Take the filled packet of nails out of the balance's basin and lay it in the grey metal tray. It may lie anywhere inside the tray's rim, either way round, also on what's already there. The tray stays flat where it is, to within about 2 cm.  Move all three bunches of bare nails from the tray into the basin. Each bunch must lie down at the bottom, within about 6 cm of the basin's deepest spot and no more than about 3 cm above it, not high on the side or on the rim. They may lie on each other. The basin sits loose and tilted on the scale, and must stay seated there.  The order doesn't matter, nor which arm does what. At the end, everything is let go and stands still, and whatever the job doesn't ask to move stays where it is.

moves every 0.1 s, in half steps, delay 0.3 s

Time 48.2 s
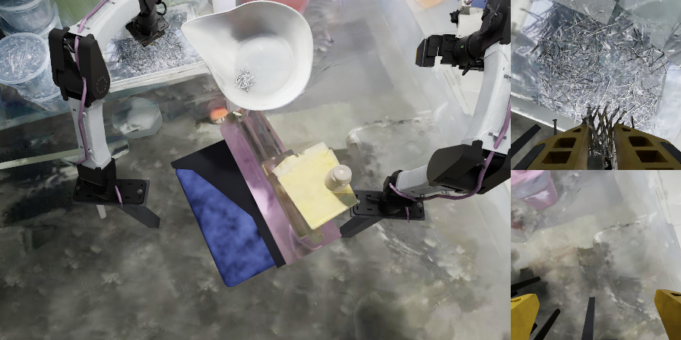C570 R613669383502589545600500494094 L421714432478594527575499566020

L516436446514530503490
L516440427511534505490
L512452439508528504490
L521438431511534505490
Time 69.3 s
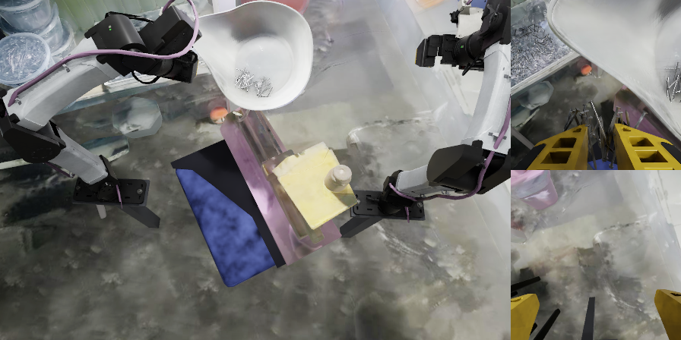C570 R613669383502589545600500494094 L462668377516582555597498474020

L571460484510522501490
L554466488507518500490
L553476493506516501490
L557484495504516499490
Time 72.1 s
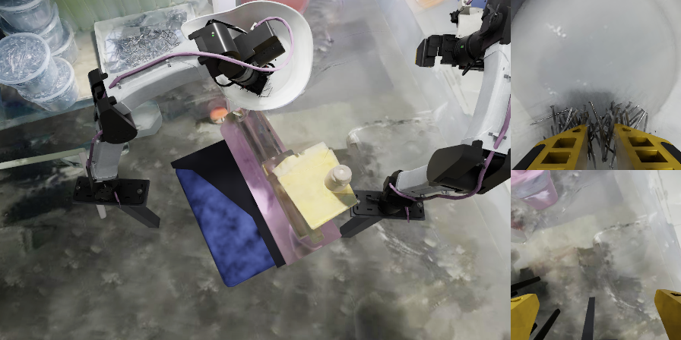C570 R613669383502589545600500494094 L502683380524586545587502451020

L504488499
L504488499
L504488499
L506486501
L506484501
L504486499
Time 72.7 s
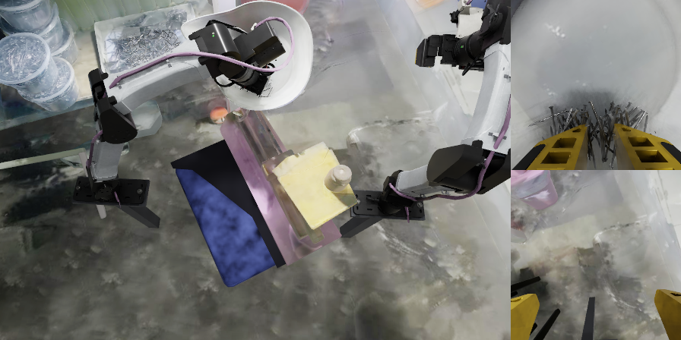C570 R613669383502589545600500494094 L502684380524586545587502451020

L504486499
L503486501
L503486501501502497535
L503486501501502497535
L503486501502502496528
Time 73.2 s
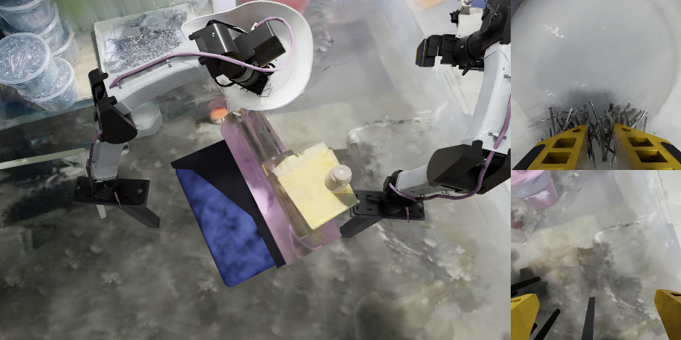C570 R613669383502589545600500494094 L503684380524586545587501451020

L502488499
L502488499
L502488499
L501488497
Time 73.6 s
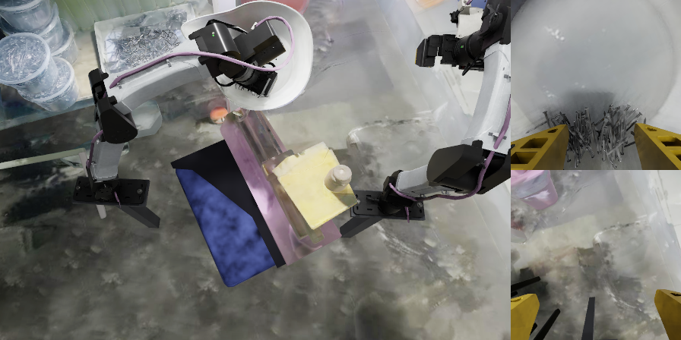C570 R613669383502589545600500494094 L503683380524586545587501451053

L496462491
L490436482
L475414466503506498500
L456412453504508499500
L441440448503508505500
L439446452504508502500
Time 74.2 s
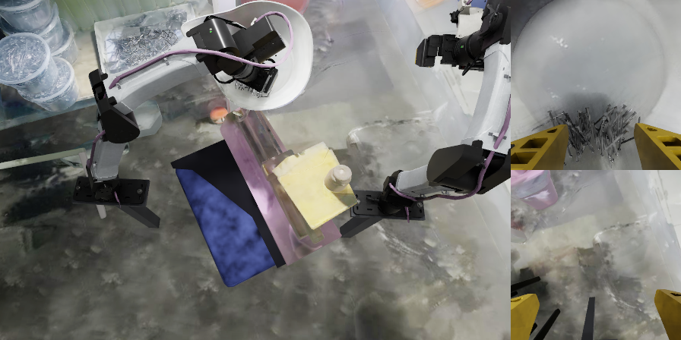C570 R613669383502589545600500494094 L503678380527585546587499451053

L442444460508508497500
L451446470508506494500
L468456478508506494500
L479462483508506494500
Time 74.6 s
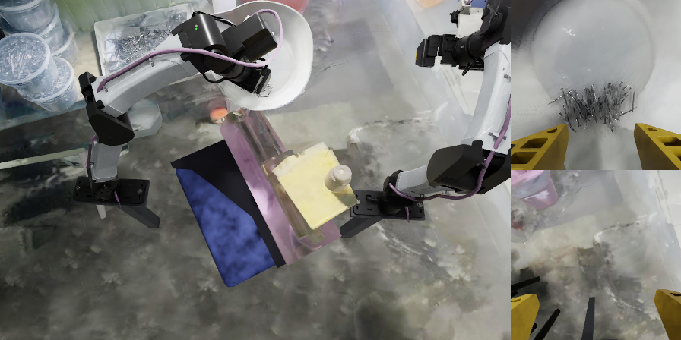C570 R613669383502589545600500494094 L498673375526586544586501448053

L482468483508506494500
L479466483508506494500
L476460482509506492500
L477454484510506491500
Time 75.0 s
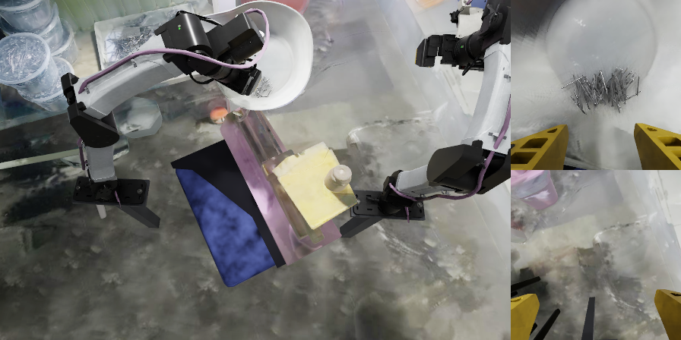C570 R613669383502589545600500494094 L493670372526586544585501447053

L477456484510506491500
L484460487509504492500
L489466491509504492500
L493468493507502493500
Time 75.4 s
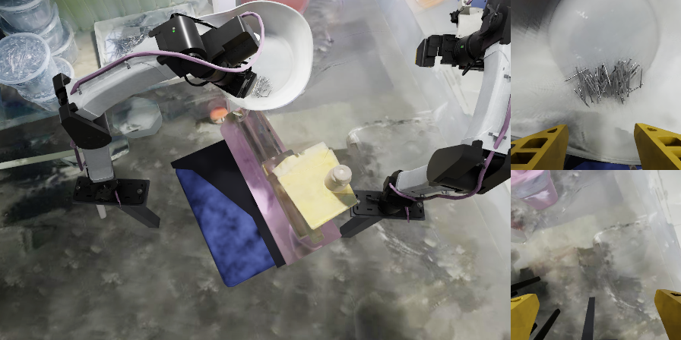C570 R613669383502589545600500494094 L491670370527586544584501446053

L493468493507502493500
L493466493507502493500
L493466493507502493500
L493466493507502493500
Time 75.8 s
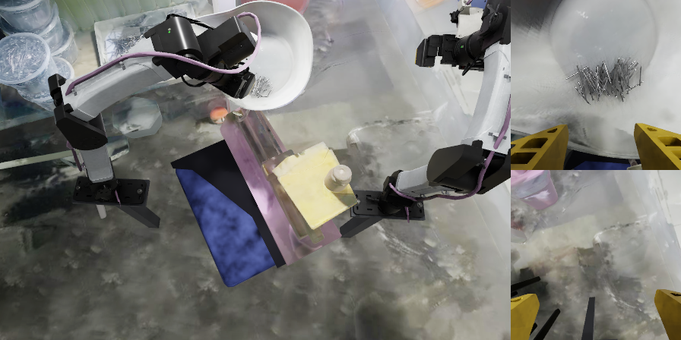C570 R613669383502589545600500494094 L490669370528585544584501445053

L493466493507502493500
L493466493507502493500
L491468494507502493500
L491472497506502494500
L494480499
L500492500
hold
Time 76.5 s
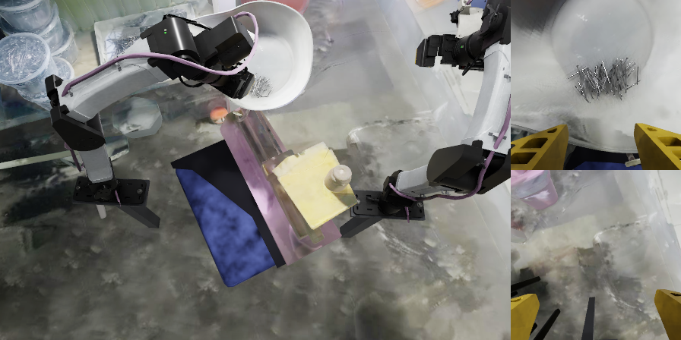C570 R613669383502589545600500494094 L490667369530584546583501445053

hold
hold
hold
hold
L501504502
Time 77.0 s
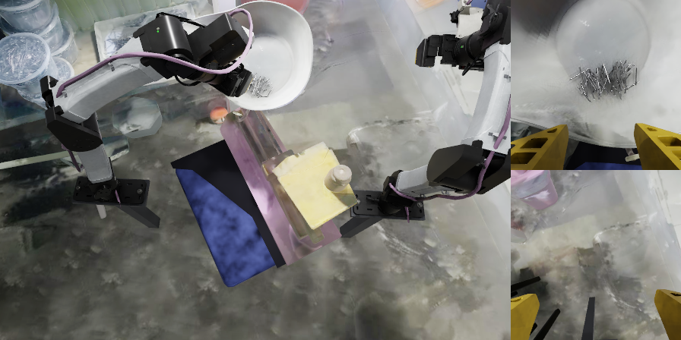C570 R613669383502589545600500494094 L489665369531583547583500444053

L501504502
L501504502
L501504502
L501504502
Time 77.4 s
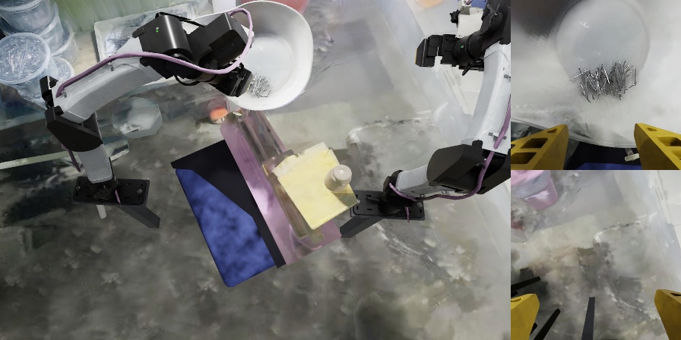C570 R613669383502589545600500494094 L489665369531583547583500444053

L501504502
L501504502
L501504502
L501504502
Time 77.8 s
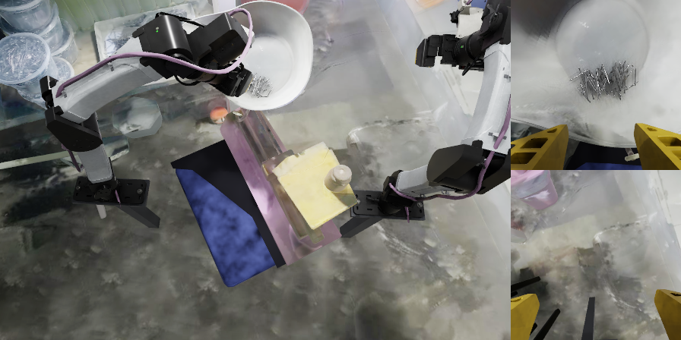C570 R613669383502589545600500494094 L489665369531583547583500444053

L501504502
L500504500
L500504500
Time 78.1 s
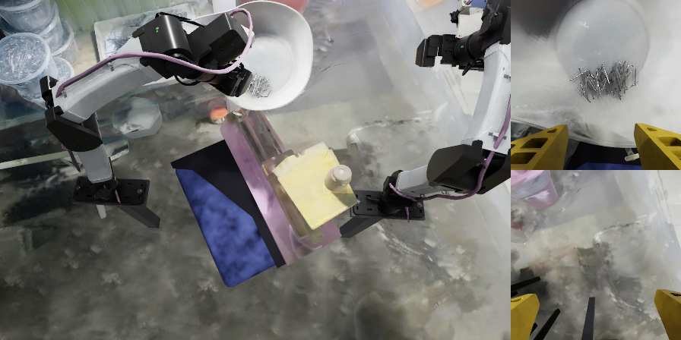C570 R613669383502589545600500494094 L489665369531583547583500444053

done
